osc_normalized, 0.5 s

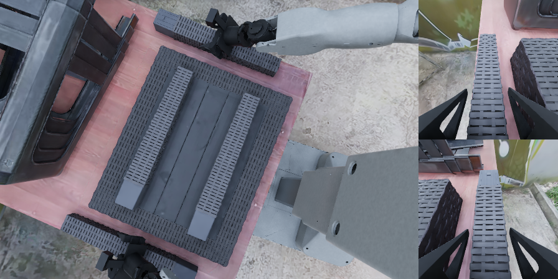R 545 -380 57, 78 -4 -62, -7 -100 -2, 77. L 596 335 60, 77 -6 -63, -7 -100 1, 77. Camera 397 37 967, 4 -11 -99, -95 -32 -1

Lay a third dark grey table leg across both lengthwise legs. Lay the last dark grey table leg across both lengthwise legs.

[-0.007, 0.000, -0.031, 0.000, 0.000, 0.000, -0.73, 0.001, 0.000, -0.049, 0.000, 0.000, 0.000, -0.74]
